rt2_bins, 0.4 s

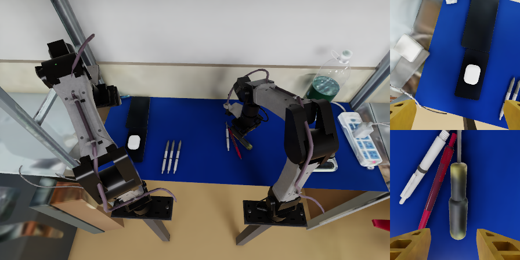R 287 -131 72, -1 0 -100, 64 -77 0, 38. L 241 353 278, 39 10 -91, 26 -97 0, 76. Camera -198 32 828, 54 3 -84, 5 -100 -1

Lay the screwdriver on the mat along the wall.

0 125 122 107 128 128 128 152 128 128 128 128 128 128 46
